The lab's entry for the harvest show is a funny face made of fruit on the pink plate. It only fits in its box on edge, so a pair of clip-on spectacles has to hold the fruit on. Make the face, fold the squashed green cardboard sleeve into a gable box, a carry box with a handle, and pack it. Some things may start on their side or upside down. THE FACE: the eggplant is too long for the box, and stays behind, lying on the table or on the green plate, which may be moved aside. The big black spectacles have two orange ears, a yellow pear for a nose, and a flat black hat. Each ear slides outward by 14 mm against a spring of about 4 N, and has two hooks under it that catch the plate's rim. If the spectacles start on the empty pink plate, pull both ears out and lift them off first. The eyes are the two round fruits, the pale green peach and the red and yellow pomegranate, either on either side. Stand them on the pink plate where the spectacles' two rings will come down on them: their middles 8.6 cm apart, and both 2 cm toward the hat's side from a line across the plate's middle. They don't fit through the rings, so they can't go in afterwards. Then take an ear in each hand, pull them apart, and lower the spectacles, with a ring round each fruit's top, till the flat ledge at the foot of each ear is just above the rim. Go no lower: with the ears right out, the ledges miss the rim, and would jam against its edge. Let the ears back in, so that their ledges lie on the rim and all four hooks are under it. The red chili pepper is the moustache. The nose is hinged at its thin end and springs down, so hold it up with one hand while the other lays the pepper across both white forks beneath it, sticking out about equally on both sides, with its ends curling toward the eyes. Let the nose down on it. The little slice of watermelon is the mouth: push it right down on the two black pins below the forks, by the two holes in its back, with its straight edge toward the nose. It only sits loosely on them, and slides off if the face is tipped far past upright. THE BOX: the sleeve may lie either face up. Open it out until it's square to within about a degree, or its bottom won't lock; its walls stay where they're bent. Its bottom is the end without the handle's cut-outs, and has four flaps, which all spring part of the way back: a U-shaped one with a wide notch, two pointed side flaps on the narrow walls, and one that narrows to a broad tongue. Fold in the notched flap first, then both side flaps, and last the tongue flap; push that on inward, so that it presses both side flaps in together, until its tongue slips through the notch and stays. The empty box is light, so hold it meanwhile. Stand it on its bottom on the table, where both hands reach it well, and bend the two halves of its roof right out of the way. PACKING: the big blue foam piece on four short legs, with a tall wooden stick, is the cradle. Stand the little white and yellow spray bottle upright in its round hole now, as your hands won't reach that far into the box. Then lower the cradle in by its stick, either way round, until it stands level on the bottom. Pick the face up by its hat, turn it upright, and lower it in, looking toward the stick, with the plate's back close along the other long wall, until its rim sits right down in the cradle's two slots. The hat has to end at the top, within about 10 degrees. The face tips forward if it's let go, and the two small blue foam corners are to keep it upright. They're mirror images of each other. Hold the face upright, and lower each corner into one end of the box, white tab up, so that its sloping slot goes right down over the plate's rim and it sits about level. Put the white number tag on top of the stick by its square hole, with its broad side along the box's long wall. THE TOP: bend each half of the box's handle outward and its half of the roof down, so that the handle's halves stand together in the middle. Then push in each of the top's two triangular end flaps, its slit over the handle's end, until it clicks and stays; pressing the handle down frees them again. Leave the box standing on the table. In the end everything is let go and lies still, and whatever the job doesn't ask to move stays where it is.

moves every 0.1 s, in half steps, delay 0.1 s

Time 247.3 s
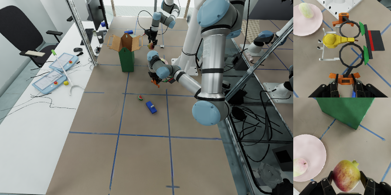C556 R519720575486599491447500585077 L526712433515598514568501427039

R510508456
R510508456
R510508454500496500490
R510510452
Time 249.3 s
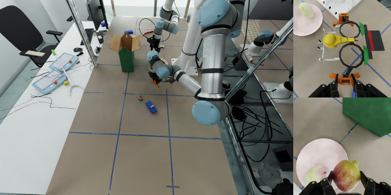C556 R525725548486598490440500580077 L526712433515598514568501427039

R510510452
R510510452
R509510450500494500490
R508508455
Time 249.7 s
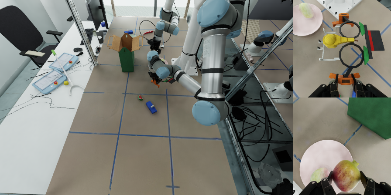C556 R526727541486599489438500579077 L526712433515598514568501427039

R508508455
R510508454
R510508454500496500490
R510508454
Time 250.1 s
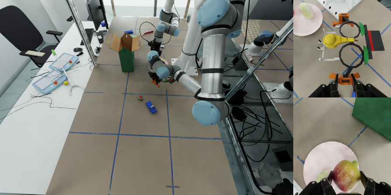C556 R527728537486598489437500578077 L526712433515598514568501427039

R510508452500494500490
R510508452
R510508452
R508508455
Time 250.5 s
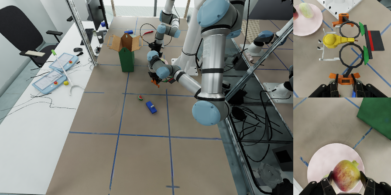C556 R529729531487599489436500577077 L526712433515598514568501427039

R508508458500496500490
R507508461
R507506465
R506506467500496500490
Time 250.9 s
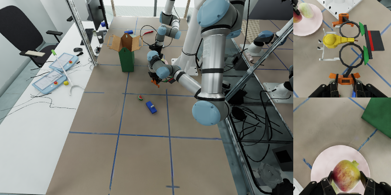C556 R530730526487599489435500576077 L526712433515598514568501427039

R506504469
R504504471
R504504473
R505502475498496500490
